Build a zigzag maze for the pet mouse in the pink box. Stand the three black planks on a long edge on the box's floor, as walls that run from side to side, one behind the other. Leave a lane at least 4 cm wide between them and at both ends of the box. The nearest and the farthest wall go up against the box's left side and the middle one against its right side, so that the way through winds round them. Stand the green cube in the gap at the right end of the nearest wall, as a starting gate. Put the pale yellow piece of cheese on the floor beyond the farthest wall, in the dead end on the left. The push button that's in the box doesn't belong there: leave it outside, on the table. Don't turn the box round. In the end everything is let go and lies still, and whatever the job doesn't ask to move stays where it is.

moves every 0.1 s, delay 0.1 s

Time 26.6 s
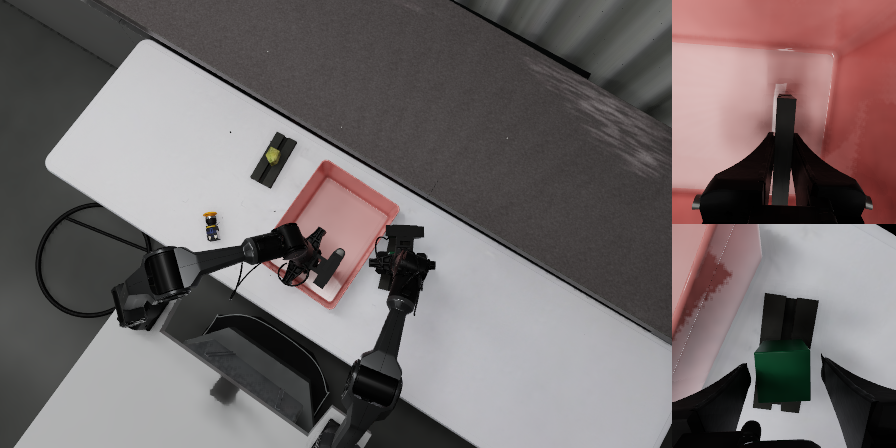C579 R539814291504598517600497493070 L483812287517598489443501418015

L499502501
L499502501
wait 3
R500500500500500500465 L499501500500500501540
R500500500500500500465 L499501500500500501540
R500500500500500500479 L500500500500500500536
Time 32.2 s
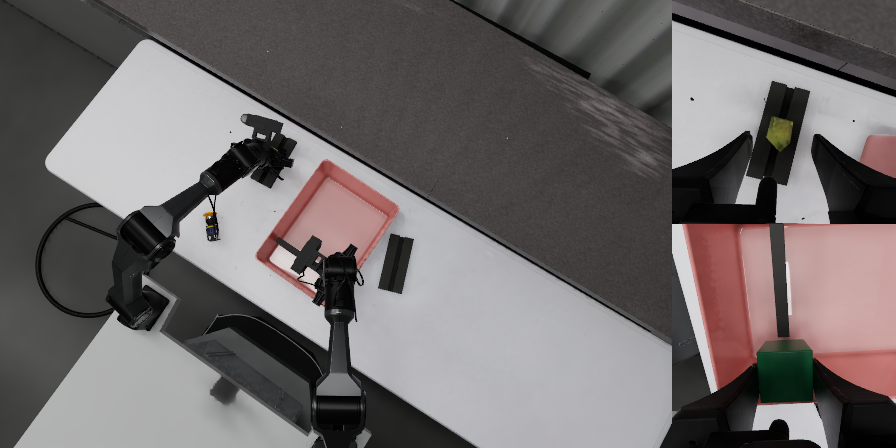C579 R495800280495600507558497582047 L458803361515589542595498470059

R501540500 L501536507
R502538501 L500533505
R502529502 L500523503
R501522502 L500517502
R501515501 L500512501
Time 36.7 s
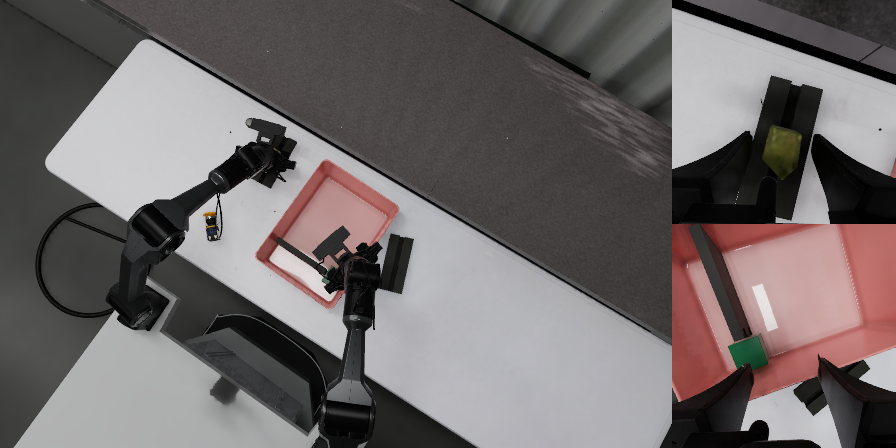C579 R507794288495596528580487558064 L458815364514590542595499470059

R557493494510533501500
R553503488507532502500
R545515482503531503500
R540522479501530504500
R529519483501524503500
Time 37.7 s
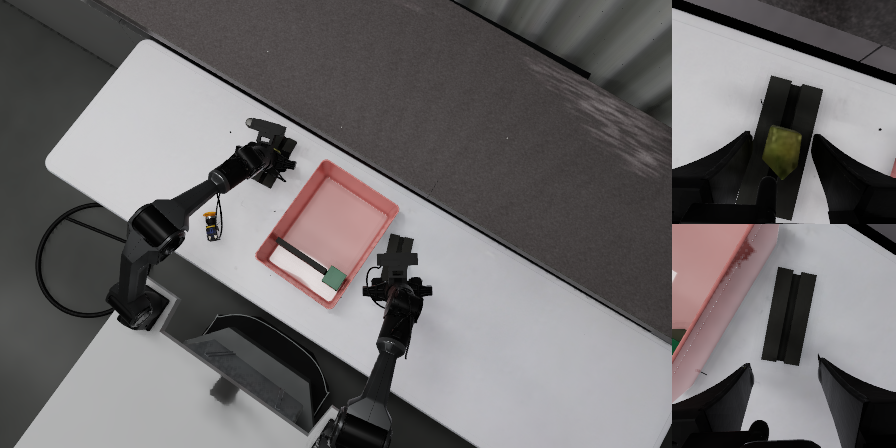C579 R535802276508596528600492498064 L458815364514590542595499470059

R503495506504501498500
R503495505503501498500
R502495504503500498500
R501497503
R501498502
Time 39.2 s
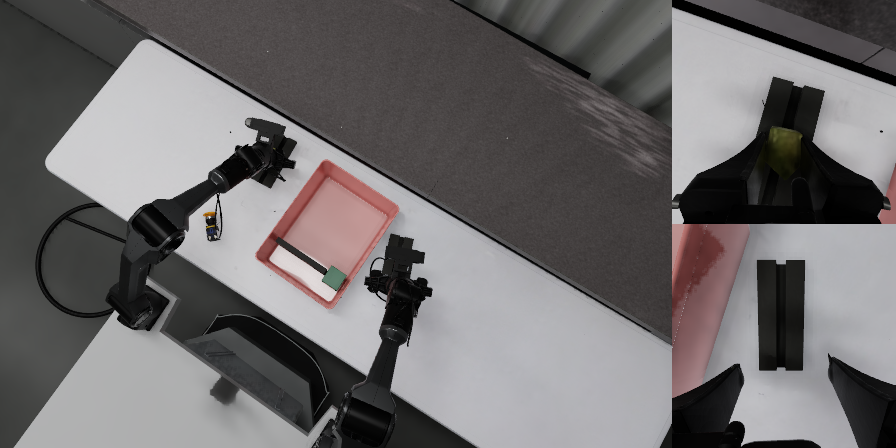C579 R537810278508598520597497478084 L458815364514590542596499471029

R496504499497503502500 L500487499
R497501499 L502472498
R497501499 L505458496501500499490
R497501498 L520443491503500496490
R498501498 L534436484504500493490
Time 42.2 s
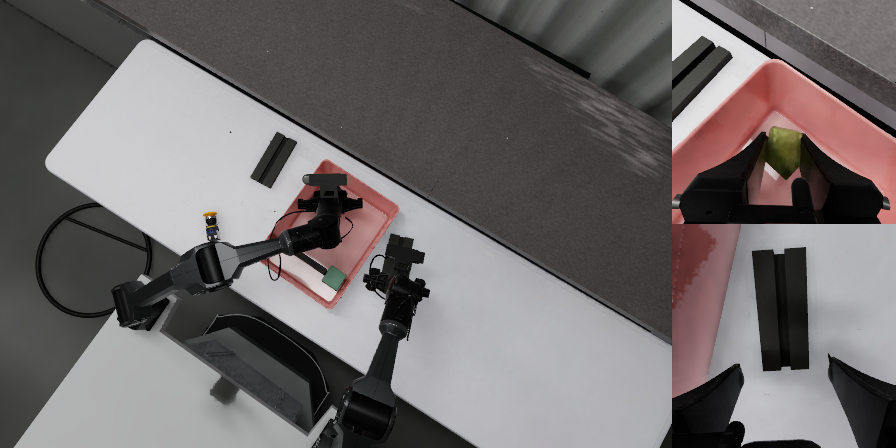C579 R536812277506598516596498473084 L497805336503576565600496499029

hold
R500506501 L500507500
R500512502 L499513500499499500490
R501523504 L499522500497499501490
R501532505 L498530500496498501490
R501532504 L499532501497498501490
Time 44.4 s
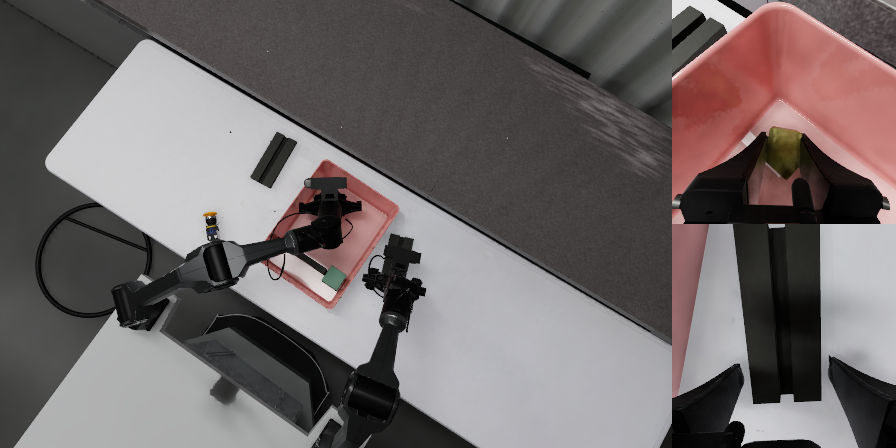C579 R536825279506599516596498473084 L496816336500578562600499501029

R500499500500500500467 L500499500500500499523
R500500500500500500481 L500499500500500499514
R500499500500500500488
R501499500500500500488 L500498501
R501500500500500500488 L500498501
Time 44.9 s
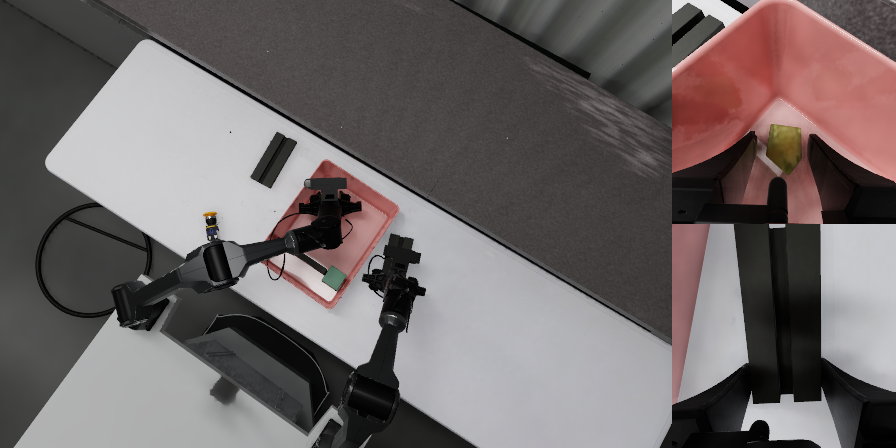C579 R536825279506599516596498473063 L496817336500578562600499501050

L500498500
L500493498
L500488496
R500494500 L500480493
R500488500 L500474490501501500500
R501481500 L500467485498504499500
R501474501 L502462479494508498500
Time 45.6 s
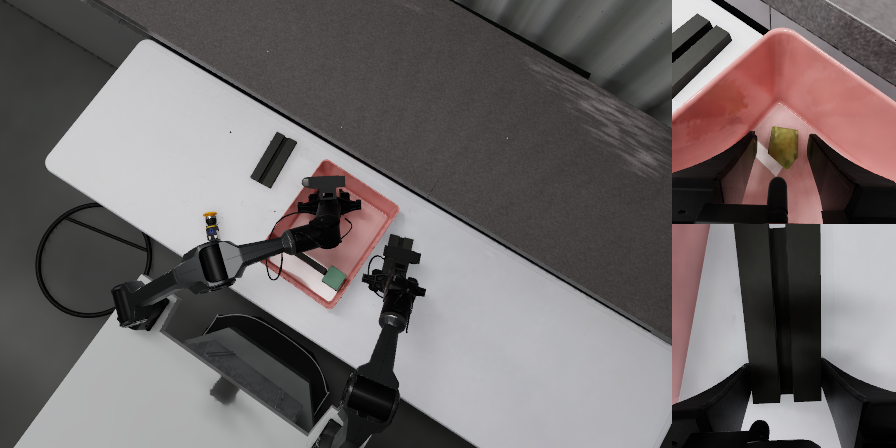C579 R536825278506599515596498473063 L496811335502578562600496502050

R506466503503503500490 L504458472487515496500
R511461503505505501490 L505458467482521495500
R513453509511509506490 L509451461479529490500
R514446515517511510490 L512444459478535486500
R499448522520505516490 L516436459482537480500
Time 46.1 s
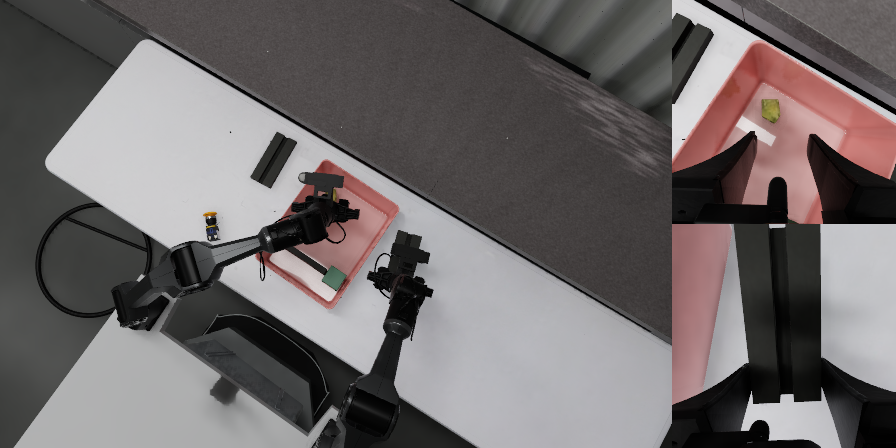C579 R539811279505598521595502468063 L498791323522588541597485480050

R484452526522498519490 L520430459486538476500
R462455531526486523490 L520432463492533474500
R448455535530479525490 L520436466495529474500
R442452537535475524490 L518451475497521478500
R441450536538474523490 L517465482497515483500
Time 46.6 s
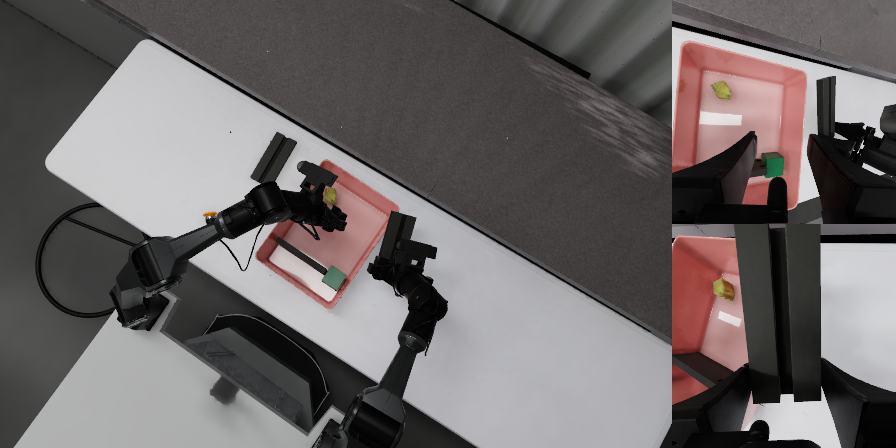C579 R529795290475584549592536484063 L500764310555583510573458447050

R448455530538477520490 L516480489497508488500
R454460525536480518490 L515488493497504490500
R467469518528487515490 L514490494497502492500
R476474513521491513490 L515491494497502492500
R484479508513495511490 L515492494497502492500
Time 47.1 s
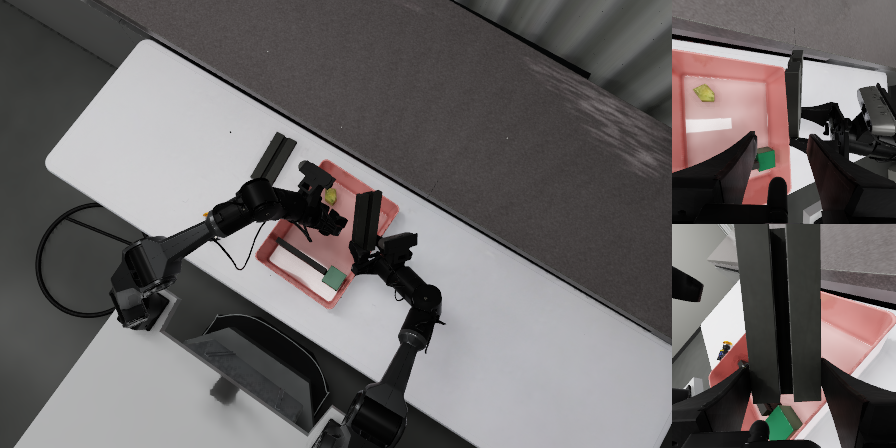C579 R513782301449552568584548527063 L500759308561579504566453441050

R487482504508496509490 L515492495497502492500
R489484502505497509490 L513493496498501493500
R489485501504497509490 L509496497498501495500
R489485501504497509490 L506499499
R489485501504497509490 L503501499
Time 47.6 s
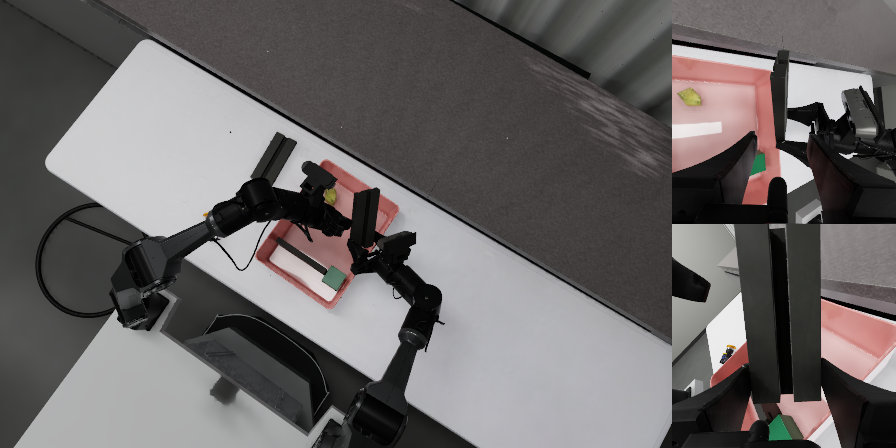C579 R512781302447548570582547531063 L503757306566575502561448441050

R491486501504498508490 L502502500
R494489502503499505490
R497494501502500503490
R498497501
hold
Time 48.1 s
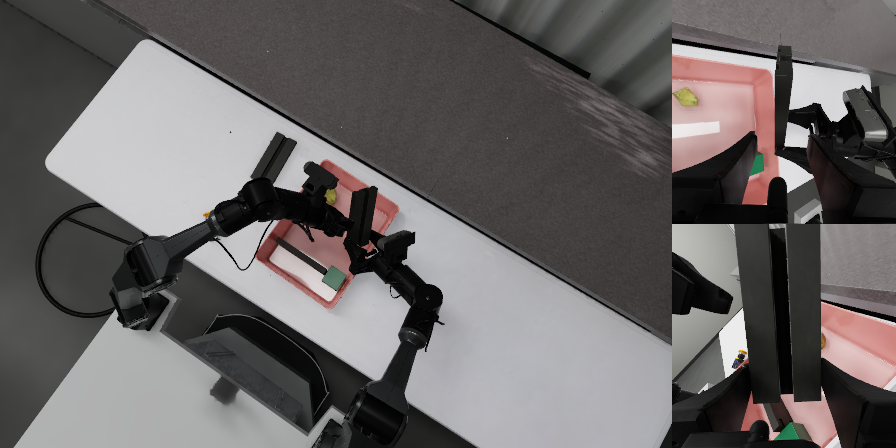C579 R510778302442542570579552534063 L504757306566575501561447441050

hold
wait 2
L505505501500499501494
L511511501500498501494
L519522502
L525530502500498502500
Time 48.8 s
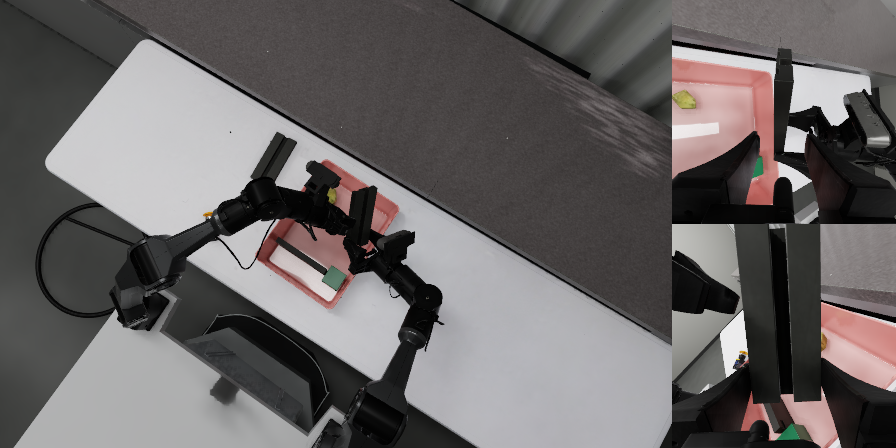C579 R510777302442541570578552534063 L506759307566575502561447442045

L522526500
L515517499
L507506499
L503498499
L500495499
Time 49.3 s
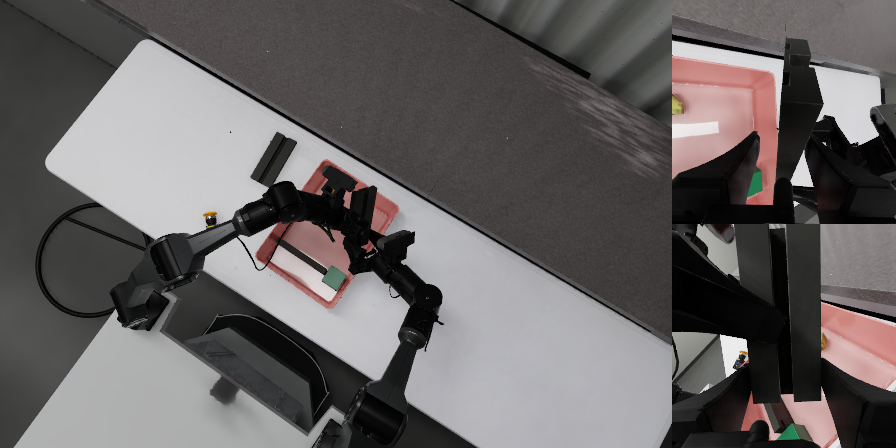C579 R510777302442541570578552534063 L513769308565576502563448443045

L500496498
L500497498
L500497498
L500497498
L499497499
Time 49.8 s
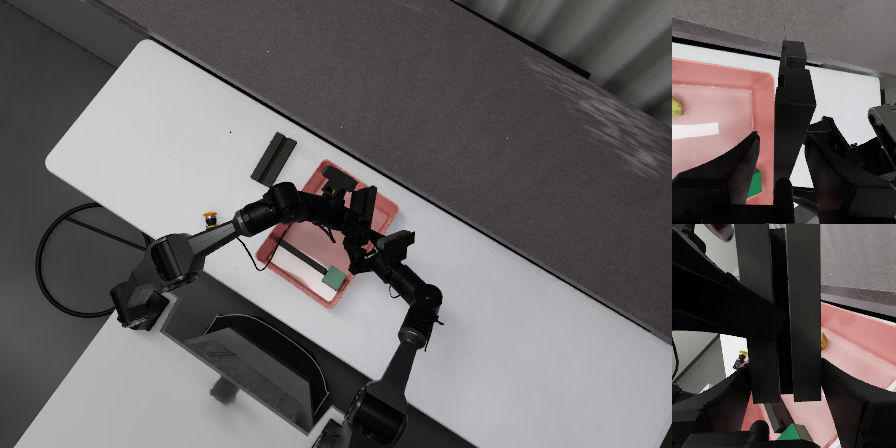C579 R510777302442541570578552534063 L513769308565576502563448442045

L499497499
L499497500
L499498500
L499498499
L499498500
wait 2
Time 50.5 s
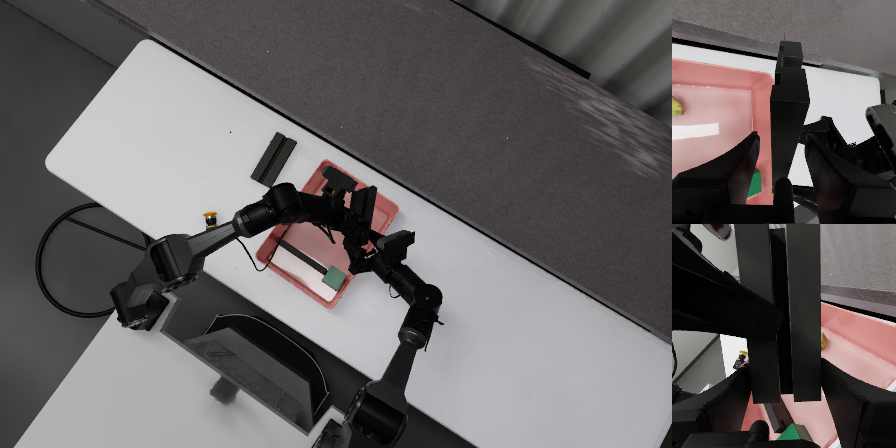C579 R510777302442541570578552534063 L513768308565576503563448442045

hold
hold
L500501500500500500461
L500501500500500500461
L500501500500500500477
L500501499500500500492
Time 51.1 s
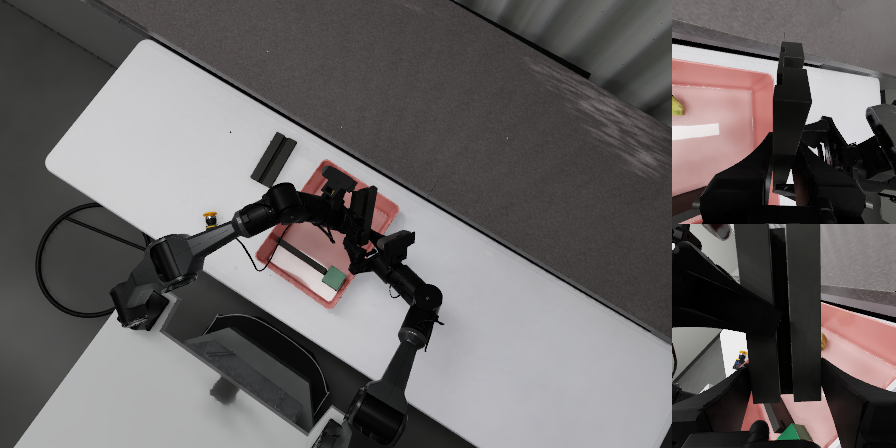C579 R510777302442541571578552534063 L513768308565576503563448442015

L500501499500500500492
L501500499500500500492
hold
hold
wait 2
R501500500500500500523
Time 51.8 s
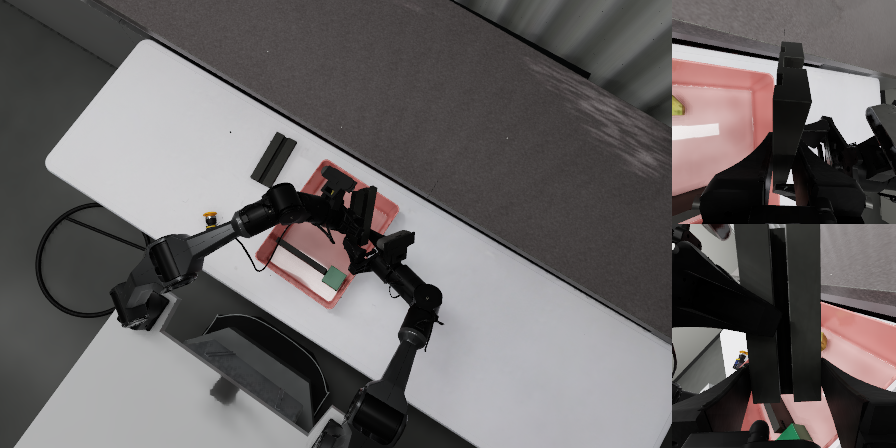C579 R510777302442541570578552534063 L513768308565576503563448442015

R501500500500500500523
R501500500500500500515
hold
L499501503
L499502503
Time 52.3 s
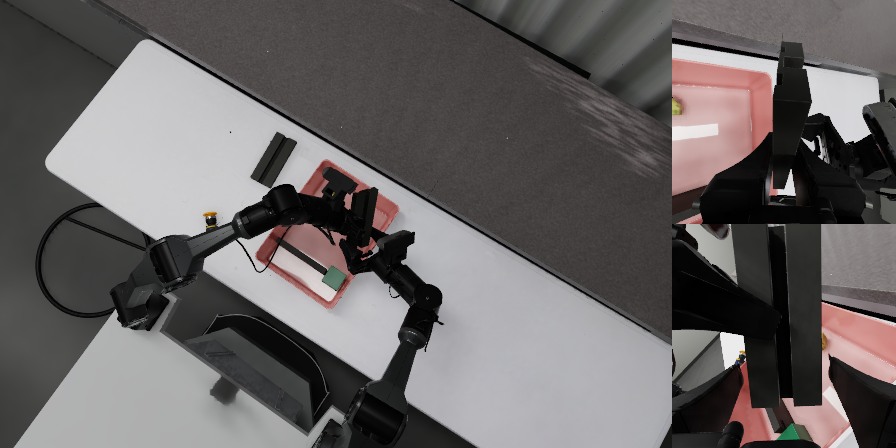C579 R510777302442541570578552534085 L513768307565576503563448442015

L499501502
R503498496 L499501502
R506497492 L499500502
R509494488 L497503502497497501490
R513493484 L496507502494494502490
R516496483497500498500 L492516503487486505490
R517500482496501497500 L487525504480479508490
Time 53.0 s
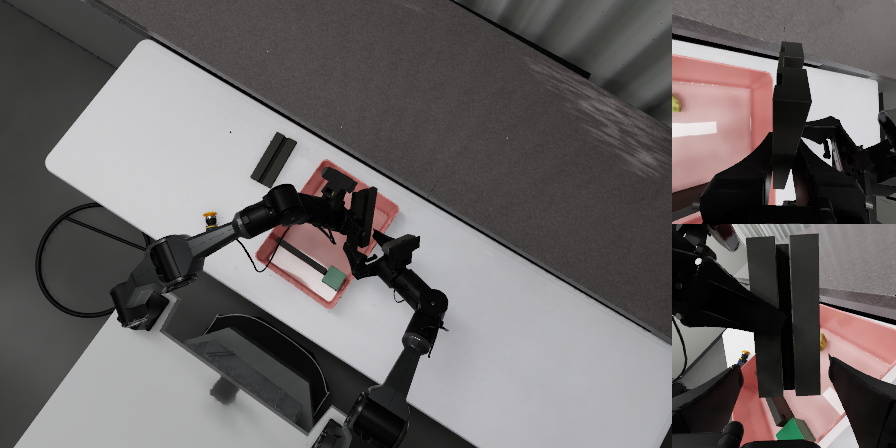C579 R513774299442540571578552535085 L513768307565576503566447447015

R525506484492504494500 L483533505474472510490
R532510485490508492500 L480538505470467512490
R543511492486516490500 L480540502468464513490
R553510499484524488500 L479541499468463513490
R556505512485532489500 L481539493468464514490
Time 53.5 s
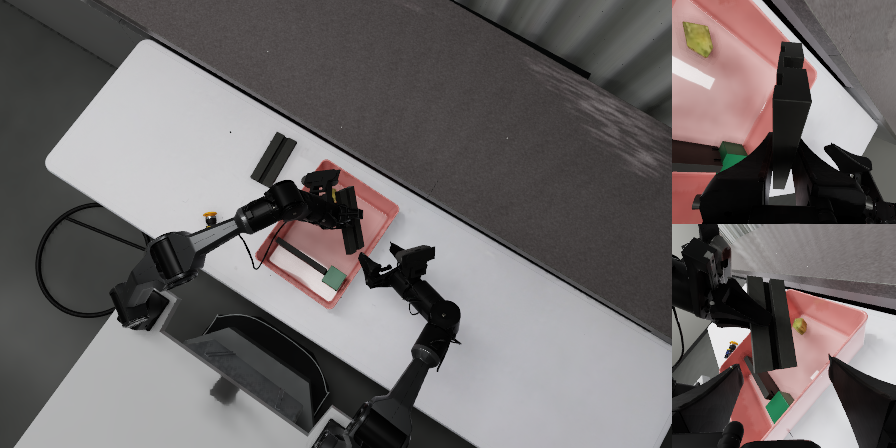C579 R523776293452553569585549521085 L507780310553585500585447499015

R556500520486538491500 L482538488467464514490
R548493525492538494500 L484536482466464514490
R539488528497535495500 L484535478465464514490
R530486524502527495500 L486532477468467514490
R526485520504521494500 L486529477470470514490
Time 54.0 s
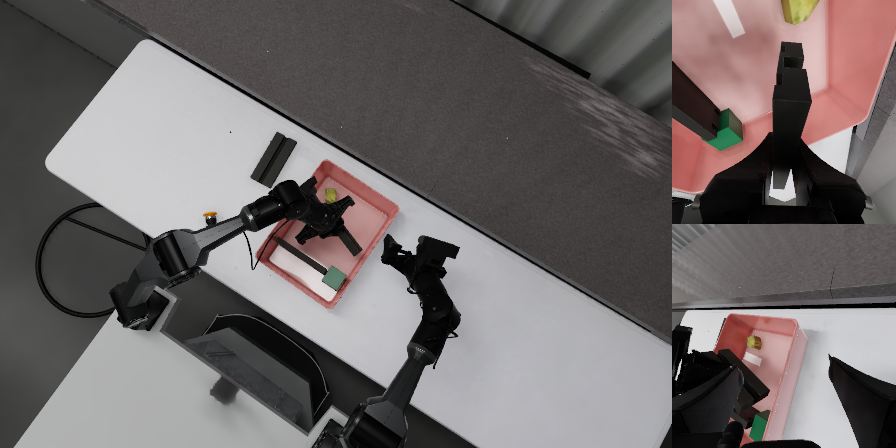C579 R539777299484568571586545476085 L501792307542590490575472560015

R522488513504513494500 L488523480476478512490
R520490509504509493500 L488518482481484510490
R518491508505506492500 L489513486488492507490
R518492507505505492500 L490510488491497506490
R518492507504505491500 L492507490494499505490
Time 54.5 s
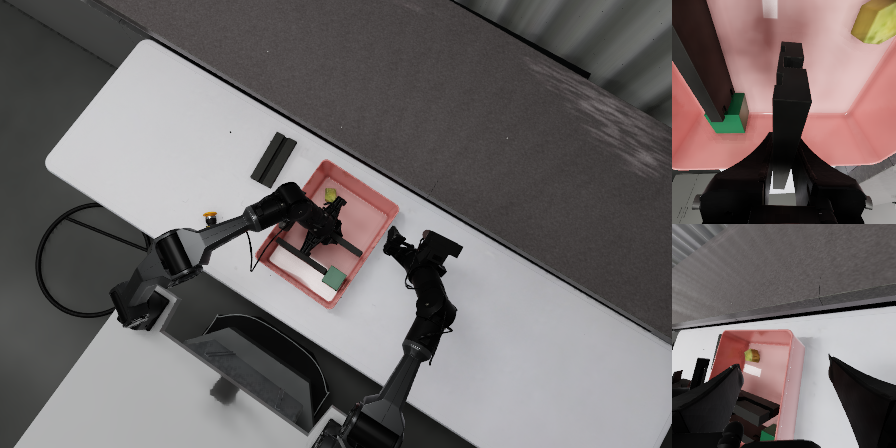C579 R541776301491569572582546467085 L498798304538591482557493582015

R517492507504505492500 L493506490494500504490
R515493507504504493500 L493506490494500504490
R512494505504504495500 L492505490495501504490
R508496504503503496500 L493505491495501504490
R505497502501501497500 L494505494497500503490
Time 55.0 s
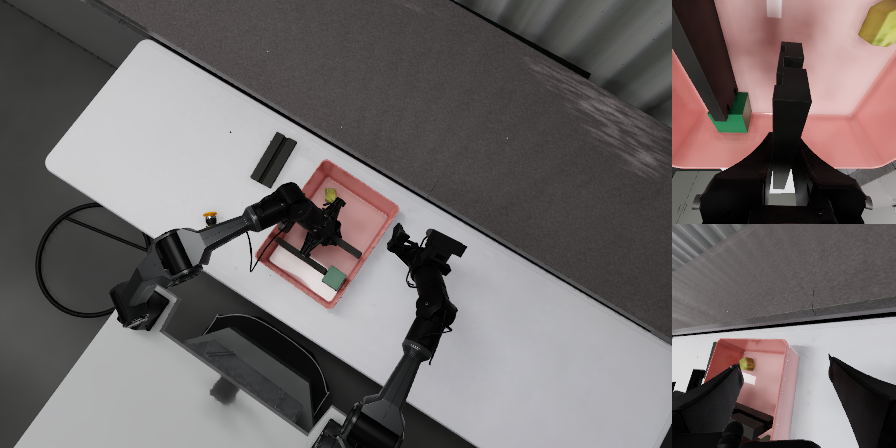C579 R544774302497567574583543465085 L498799303537591480557496582015

L497503496
L498502498
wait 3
L500506501499501500490
L500513501498501501490
L500526501
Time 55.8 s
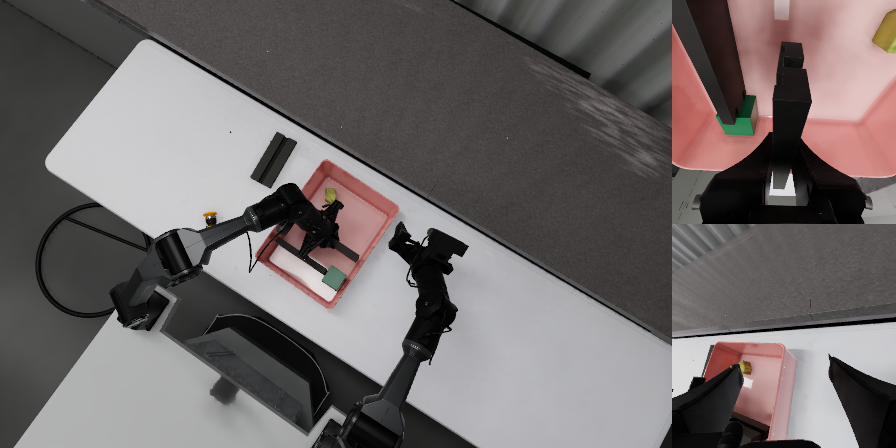C579 R545774303499566575584541465085 L496800301534591477556500583015

L501538501
L503538501
L506531500
L507519499
L507511499
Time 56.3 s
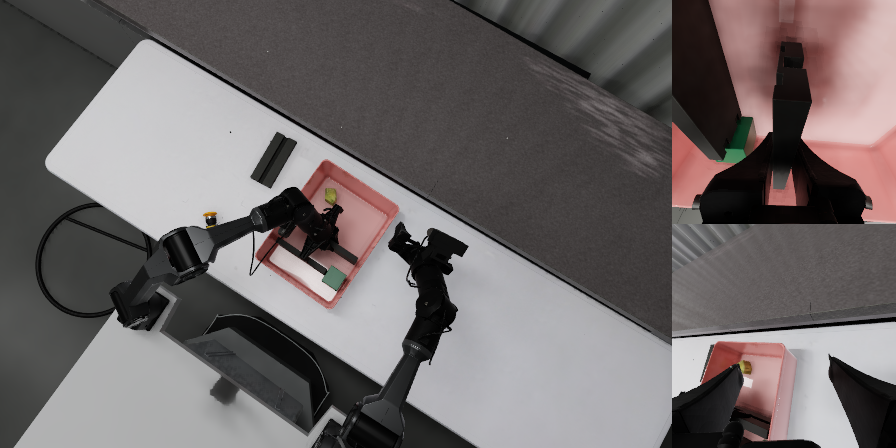C579 R545774303499567575584541465085 L496812301532591475556502583015

L506506498
L505504497
L504502498
L504501498
L504500498
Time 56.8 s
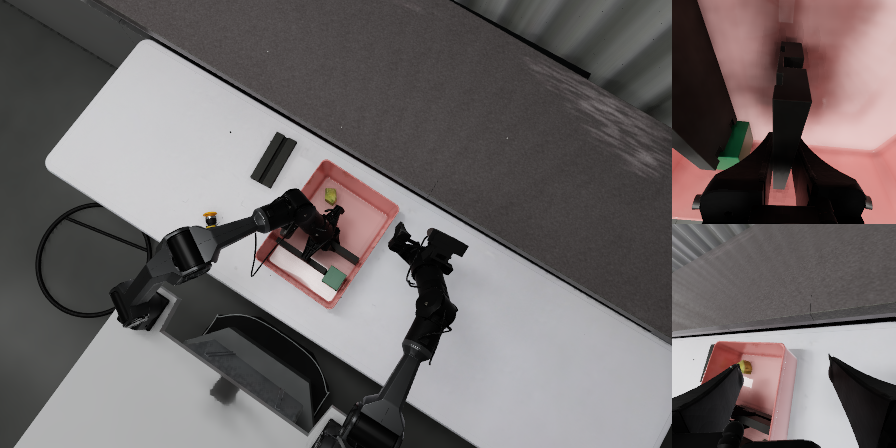C579 R545774303499567575584541465085 L497815301532591475556502583015

L503501499
L503500499
L502500499
hold
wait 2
L501500500500500500525
